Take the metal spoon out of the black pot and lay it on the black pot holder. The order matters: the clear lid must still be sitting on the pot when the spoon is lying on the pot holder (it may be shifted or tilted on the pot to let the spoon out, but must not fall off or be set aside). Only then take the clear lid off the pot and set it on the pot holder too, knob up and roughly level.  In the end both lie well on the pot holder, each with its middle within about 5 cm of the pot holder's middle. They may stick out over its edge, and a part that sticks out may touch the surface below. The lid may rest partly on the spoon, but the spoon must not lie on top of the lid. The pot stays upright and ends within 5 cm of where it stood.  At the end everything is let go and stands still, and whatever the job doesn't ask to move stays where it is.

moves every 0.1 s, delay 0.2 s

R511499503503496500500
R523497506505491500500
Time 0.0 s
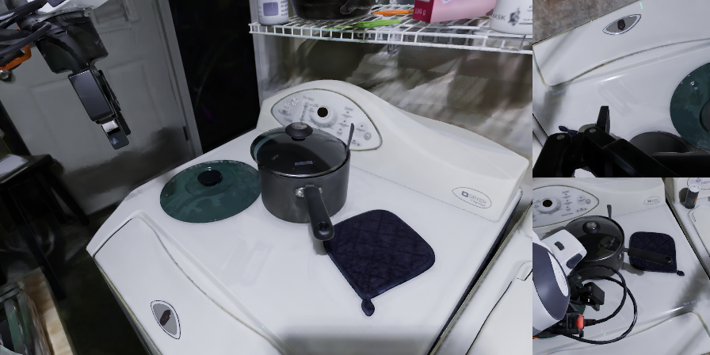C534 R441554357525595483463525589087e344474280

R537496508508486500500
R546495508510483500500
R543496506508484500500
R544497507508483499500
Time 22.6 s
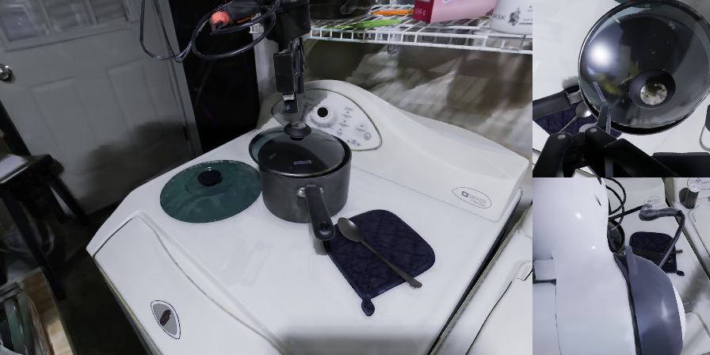C534 R507557389508600498522500598087e403468325

hold
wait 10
R502499500
R502499500
R502499500
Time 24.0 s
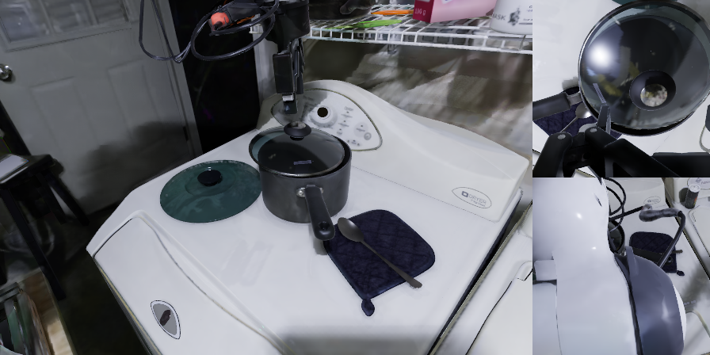C534 R507557389508600498522500598087e403468325

hold
hold
hold
hold
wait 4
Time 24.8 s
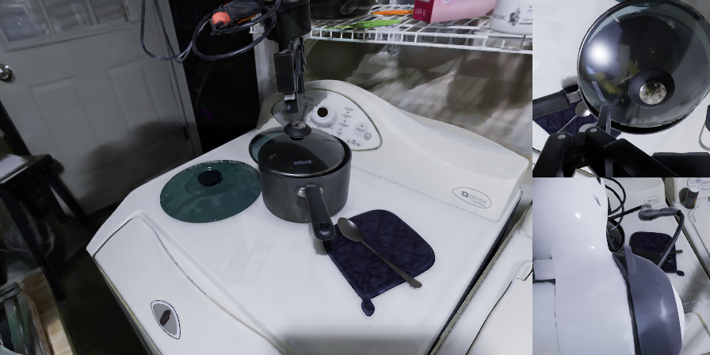C534 R508557389508600498522500598087e403469326

hold
R498509501
R498517503
R498526503
R498532504
R498531504
R497528504
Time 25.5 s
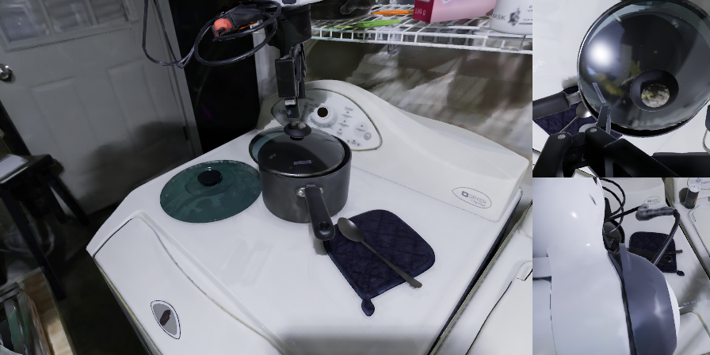C534 R508561389509600496522502598087e403469328

R497521504
R497517504503499500500
R497513504503499500500
R496512504503499501500
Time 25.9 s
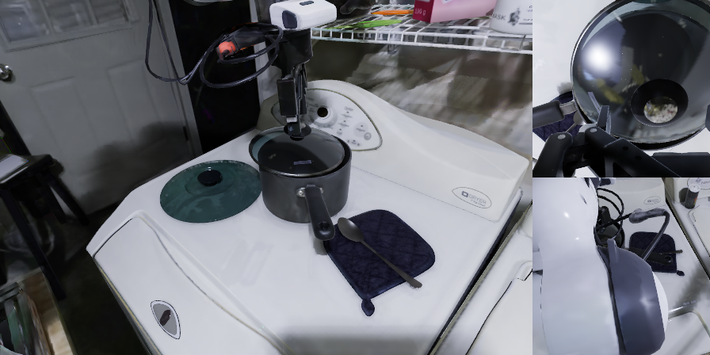C534 R508568389509599495522503597087e404470330

R496510503503499501500
R497509503504499501500
R497508503504499501500
R496507503504499501500
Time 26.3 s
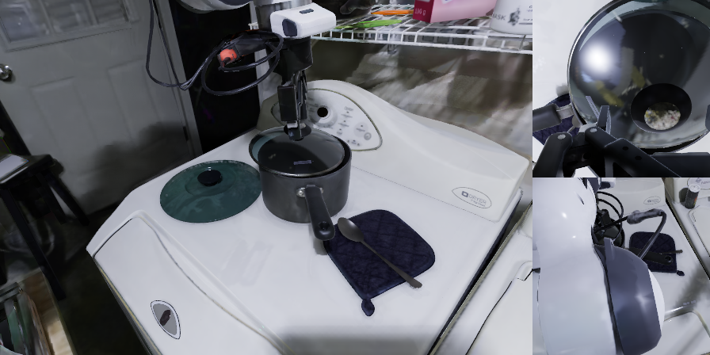C534 R509570389509599495523503597087e404471331

R496506504503499501460
R496505504503498501460
R496504504503498501460
R496504504503499501460
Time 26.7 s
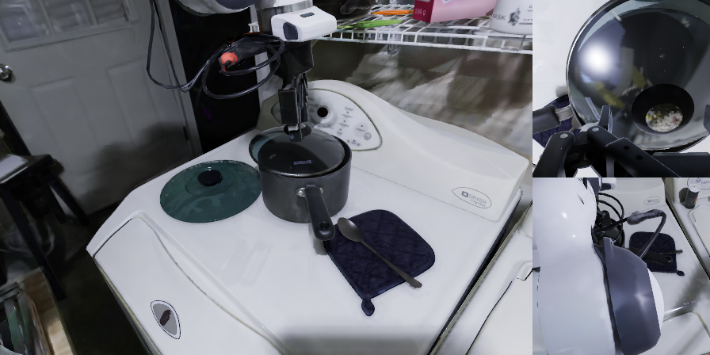C534 R509571389509599495523503597074e405471331

R496503504503499501460
R496504502503499501460
R496504501503499501460
R496504501502499501460
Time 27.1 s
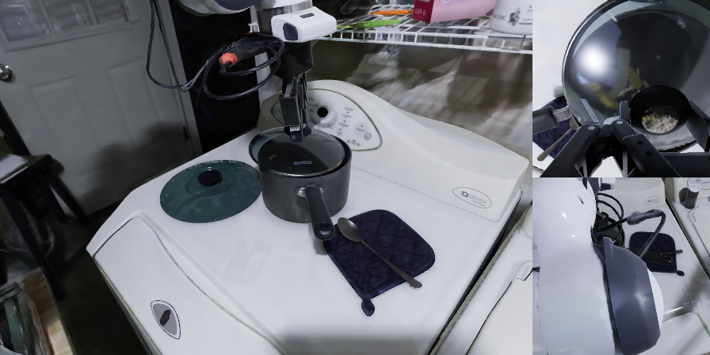C534 R509571390509600496522502597054e405471331

R495503500
R495503500
R495503500
R495503500
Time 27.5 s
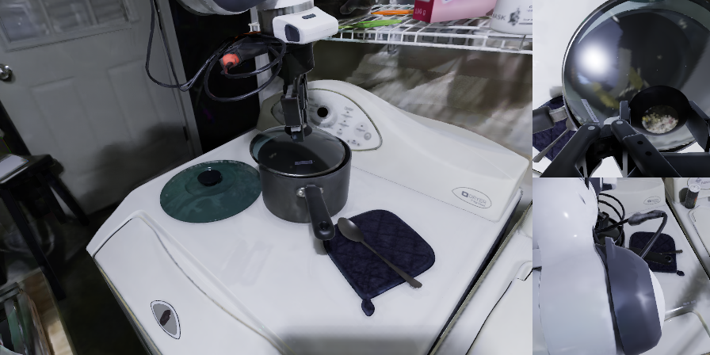C534 R509571390509600498522500598054e405471331

R495495500
R495486500
R495477499
R495468500
R495469499
R496471498
R498477497
R498481496
R499483496
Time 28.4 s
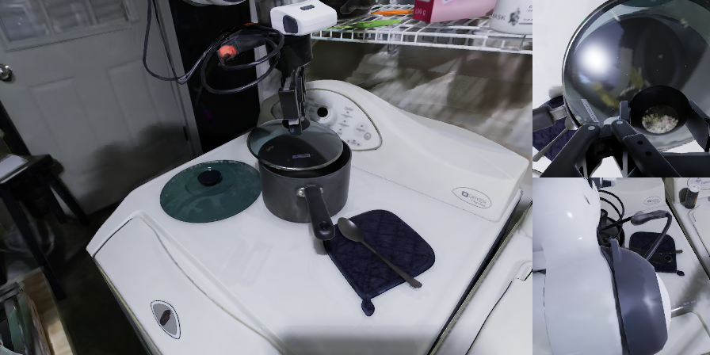C534 R508568391508600500521498598054e404470329

R499483496
R500484496
R500488497
R500494498
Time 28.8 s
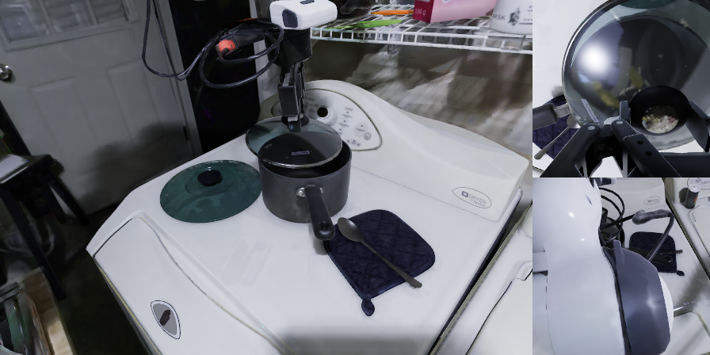C534 R508565391508600499521500598054e404470328

hold
R500503500
R500503501
R500503501
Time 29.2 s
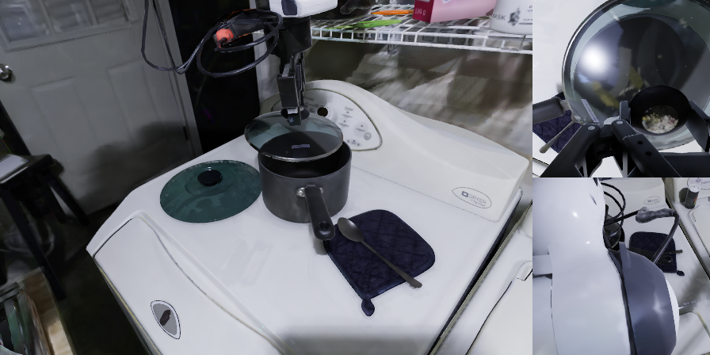C534 R508562390508600498521500598054e404469327

R500503501
R500503501
R500503501
R501502500
R501502501
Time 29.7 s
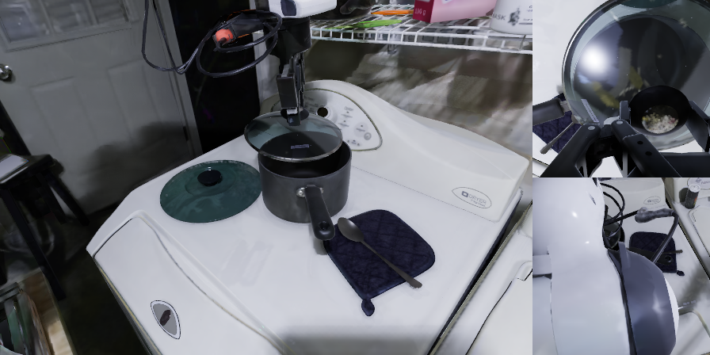C534 R507563390508600498522500598054e404469327

R501501501
hold
hold
hold
